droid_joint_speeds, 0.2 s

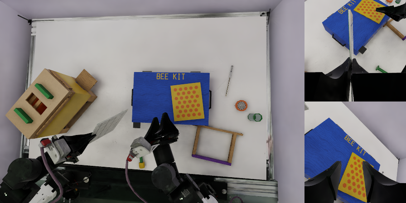R joints 45 56 38 6 22 -30, 301 -129 230, 91 36 -20, 41 -73 55, 40. L joints -35 53 53 -19 16 1, 241 87 279, 60 -73 -32, -75 -65 7, 3. Camera 327 -194 896, 5 13 -99, 4 -99 -13

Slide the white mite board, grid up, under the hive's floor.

[0.03, -0.20, -0.46, 0.69, -0.32, -0.63, 0.62, 0.36, 0.06, -0.08, 0.22, 0.56, -0.65, 1.00]
